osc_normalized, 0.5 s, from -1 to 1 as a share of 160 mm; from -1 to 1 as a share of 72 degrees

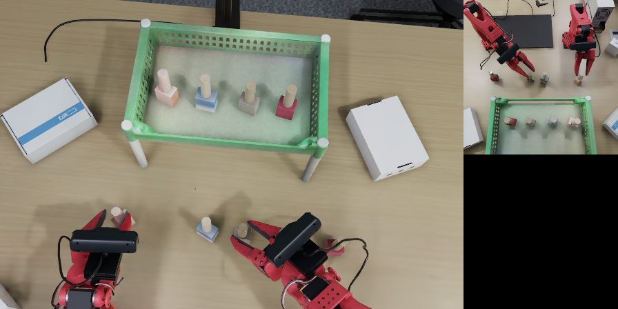R 169 -20 76, 61 59 -52, 72 -69 7, 31. L 178 190 79, 83 3 -56, 2 100 8, 31. Camera 4 7 831, 36 1 -93, 6 -100 2

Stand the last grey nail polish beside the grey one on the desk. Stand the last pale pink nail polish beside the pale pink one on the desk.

[0.324, -0.051, 0.544, 0.077, -0.084, -0.119, 0.32, 0.300, -0.161, 0.545, -0.003, -0.040, -0.073, 0.32]
